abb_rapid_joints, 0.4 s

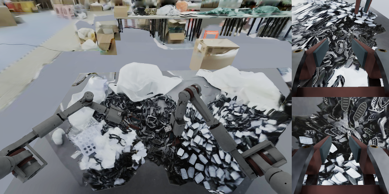R joints 146 -85 -126 -78 38 120 -62, 528 -145 115, 0 1 -100, 98 21 0, 37. L joints -127 -79 133 -65 -90 66 78, 637 46 114, -8 -87 -49, -100 8 1, 49. Torso joints 601. Base. Camera 113 0 785, 76 0 -65, 1 -100 1
T_ROB_R: MoveAbsJ [146.0,-84.8,-125.9,-77.7,38.5,120.1,-61.8], vmax, fine, tool0;
T_ROB_R: g_MoveTo 37.2;
T_ROB_L: MoveAbsJ [-126.7,-78.6,132.9,-65.2,-90.3,66.0,77.5], vmax, fine, tool0;
T_ROB_L: g_MoveTo 48.9;
Set_torso [601.0];
Set_base [0.0,0.0,0.0];

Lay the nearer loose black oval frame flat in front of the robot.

T_ROB_R: g_MoveTo 36.1;
T_ROB_L: MoveAbsJ [-126.6,-79.2,132.8,-64.3,-90.0,65.7,78.2], vmax, fine, tool0;
T_ROB_L: g_MoveTo 48.1;
Set_base [1.3,0.0,0.0];
